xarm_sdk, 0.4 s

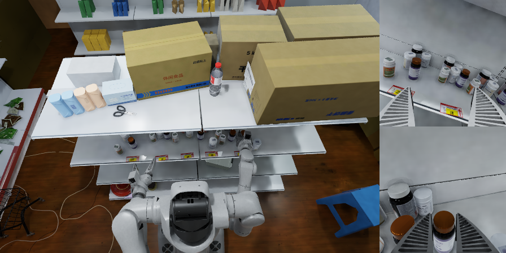R 558 -393 96, 83 -22 -50, -26 -97 0, 46. L 341 259 168, 93 1 -37, 13 -94 31, 119. Camera -159 4 1304, 55 -2 -84, -5 -100 -1
right.set_servo_cartesian([557.9, -393.3, 96.0, 180.0, -59.8, -15.0])
right.set_gripper_position(329)
left.set_servo_cartesian([340.6, 259.4, 167.6, 139.5, -61.2, 44.6])
left.set_gripper_position(843)

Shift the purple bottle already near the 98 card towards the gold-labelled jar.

right.set_servo_cartesian([558.2, -392.7, 97.1, 180.2, -60.2, -15.2])
right.set_gripper_position(235)
